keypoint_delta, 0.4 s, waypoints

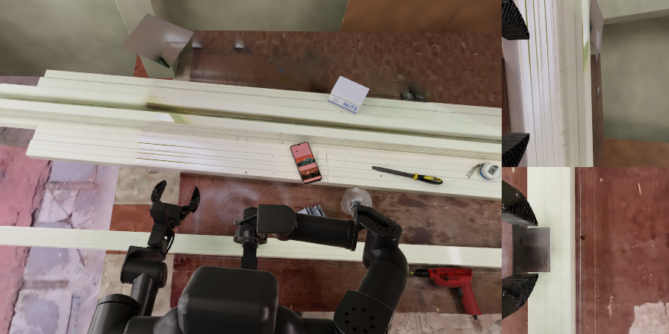R 2 1218 216, -1 100 1, -100 -1 4, 57. L -239 1168 408, 20 26 94, 98 -1 -20, 105. Camera 1298, 0 93 37, 100 0 0

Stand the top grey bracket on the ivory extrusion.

R493516496461500499543501496
